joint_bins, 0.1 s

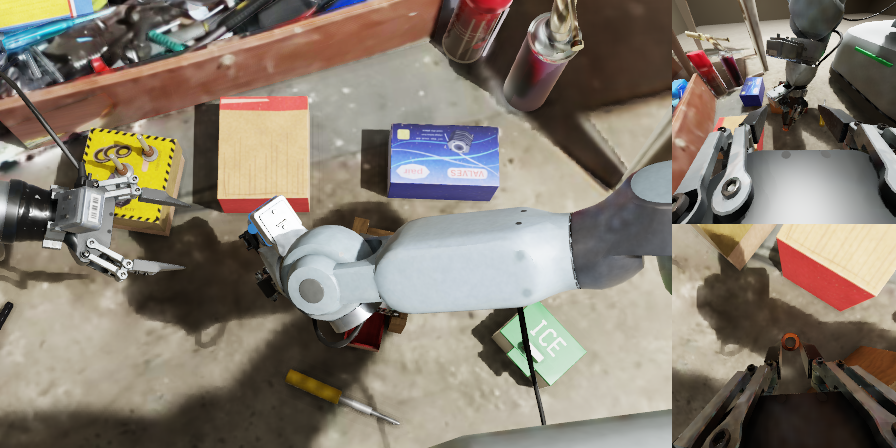R joints -17 80 -72 78 102 -22 49, 355 117 55, 24 21 -95, 50 -87 -7, 25. L joints 14 -30 58 -64 -53 -38 73, 364 213 249, -16 -89 -42, -98 17 -1, 71. Camera 110 67 1177, 26 -3 -97, -13 -99 0

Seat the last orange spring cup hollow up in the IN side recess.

131 121 134 126 133 120 109 0 128 128 128 128 128 128 128 177
